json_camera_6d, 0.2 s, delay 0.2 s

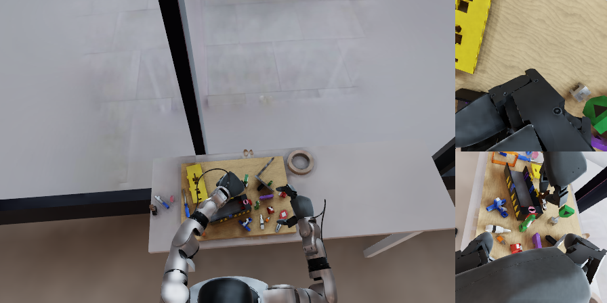R 177 186 1067, -75 6 66, -3 -100 7, 95, tips -17 20 126, -20 128 124, -47 34 57. L 12 154 1172, -4 43 90, 84 -48 27, 11, tips 22 69 118, 26 87 123, 51 33 44. Camera 1173, -2 -49 -87
{"right": {"position": [0.177, 0.186, 1.067], "rotation": [-0.662, -0.034, -0.749, -0.025, -0.997, 0.067], "gripper": 0.095, "thumb": [-0.017, 0.020, 0.126], "index": [-0.020, 0.128, 0.124], "middle": [-0.047, 0.034, 0.057]}, "left": {"position": [0.012, 0.154, 1.172], "rotation": [-0.545, -0.765, 0.344, 0.837, -0.476, 0.269], "gripper": 0.011, "thumb": [0.022, 0.069, 0.118], "index": [0.026, 0.087, 0.123], "middle": [0.051, 0.033, 0.044]}}

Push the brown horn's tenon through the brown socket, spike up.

{"right": {"position": [0.177, 0.186, 1.067], "rotation": [-0.662, -0.033, -0.749, -0.025, -0.997, 0.067], "gripper": 0.095, "thumb": [-0.017, 0.020, 0.126], "index": [-0.020, 0.128, 0.124], "middle": [-0.047, 0.034, 0.057]}, "left": {"position": [0.014, 0.153, 1.173], "rotation": [-0.543, -0.766, 0.344, 0.838, -0.472, 0.272], "gripper": 0.000, "thumb": [0.022, 0.069, 0.118], "index": [0.027, 0.087, 0.123], "middle": [0.051, 0.033, 0.044]}}
